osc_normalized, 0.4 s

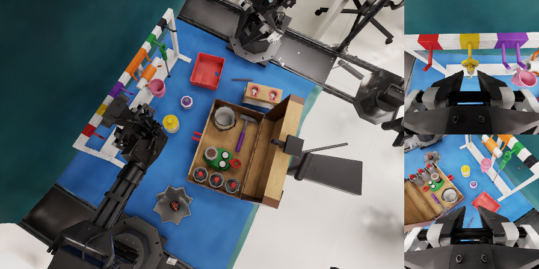R 3 -254 281, 35 61 -71, 87 -49 1, 29. L 203 131 192, 77 2 -64, 2 -100 -1, 31. Camera -118 201 891, 12 -22 -97, -87 -49 0

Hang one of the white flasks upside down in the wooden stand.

[0.000, 0.000, 0.000, 0.000, 0.000, 0.000, 0.13, -0.310, 0.010, 0.130, 0.024, 0.056, -0.058, 0.07]
